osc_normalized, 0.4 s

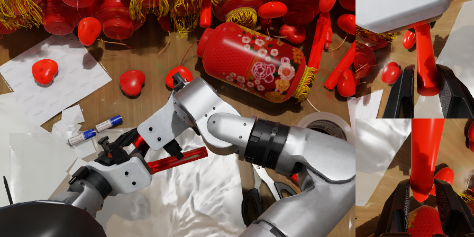R 297 -146 48, 37 7 -93, 79 50 35, 25. L 250 -72 56, 65 -69 -34, -71 -37 -60, 20. Camera 42 -97 751, 31 -5 -95, -18 -98 -1

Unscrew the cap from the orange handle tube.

[-0.010, 0.026, -0.007, 0.013, -0.004, 0.022, 1.00, 0.000, 0.004, -0.011, 0.004, 0.012, -0.002, -0.08]
